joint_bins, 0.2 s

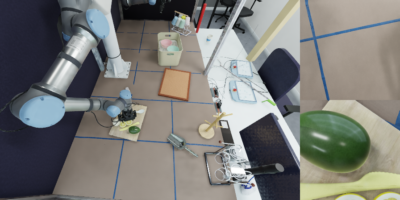R joints 30 -124 112 -50 108 131, 213 -657 53, -6 -18 -98, -91 -38 13, 80. L joints -86 -90 -114 -71 -136 6, 467 690 317, 0 0 -100, -21 -98 0, 87. Camera 425 -1094 1037, -3 56 -83, 100 6 0

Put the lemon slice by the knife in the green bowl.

127 130 125 129 128 129 233 128 128 128 128 128 128 255
